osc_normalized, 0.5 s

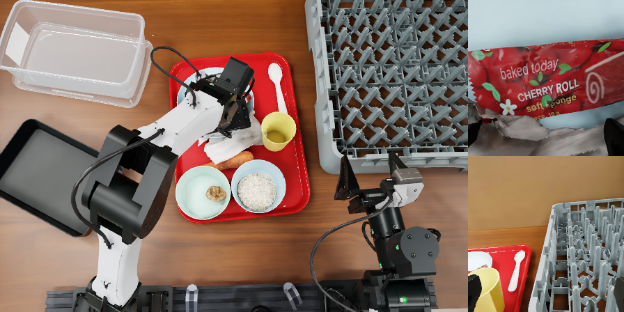R 245 -231 193, 99 10 -6, 9 -99 -13, 92. L 398 46 23, 25 0 -97, 17 -98 5, 82. Camera 43 32 891, 30 -2 -95, -3 -100 1

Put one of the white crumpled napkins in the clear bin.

[0.000, 0.000, 0.000, 0.000, 0.000, 0.000, -1.00, 0.005, -0.010, 0.004, -0.008, -0.008, -0.001, 0.13]
